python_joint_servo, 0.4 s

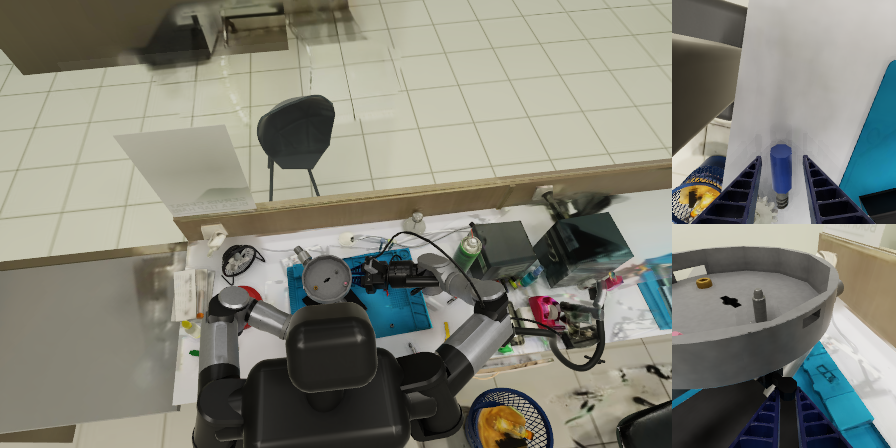R joints -60 -67 85 -83 -9 -43 -38, 410 -90 130, 22 94 -27, 97 -23 0, 15. L joints -76 24 -89 -122 63 86 -135, 148 9 26, -3 9 -100, 96 28 0, 36. Camera -83 -35 1323, 50 -3 -86, -11 -99 -2
right.servo_j([-1.039, -1.173, 1.481, -1.449, -0.149, -0.746, -0.670])
right.gripper.move(0.015)
left.servo_j([-1.323, 0.426, -1.552, -2.135, 1.095, 1.499, -2.352])
left.gripper.move(0.036)

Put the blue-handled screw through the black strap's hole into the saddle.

right.gripper.move(0.000)
left.servo_j([-1.307, 0.420, -1.573, -2.116, 1.071, 1.482, -2.345])
left.gripper.move(0.037)
